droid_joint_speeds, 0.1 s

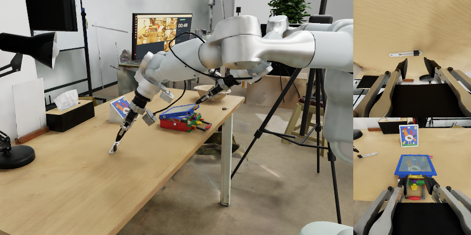R joints 31 58 -76 118 123 9 77, 548 -38 121, 78 2 -63, 2 -100 -1, 41. L joints -34 -53 82 -67 34 -24 53, 725 303 58, 48 18 -86, -35 94 0, 42. Camera 121 1120 484, 40 -86 -33, -91 -42 0

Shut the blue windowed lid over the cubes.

[-0.12, 0.02, -0.13, 0.03, -0.17, 0.13, 0.01, 0.66, 0.00, 0.00, 0.00, 0.00, 0.00, 0.00, 0.00, 0.56]
